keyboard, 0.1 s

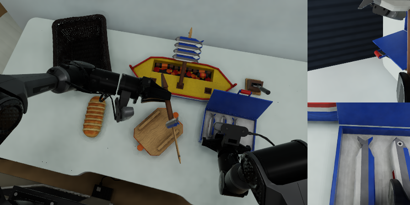R 232 782 197, 15 68 72, 98 -1 -19, 19. L 30 588 247, 95 29 -16, -27 95 14, 14. Camera 823, 0 93 37, 100 0 0

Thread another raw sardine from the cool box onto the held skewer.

R> a6 r11 s4 k2 e1 j2 x11 L> f4 w1 x14
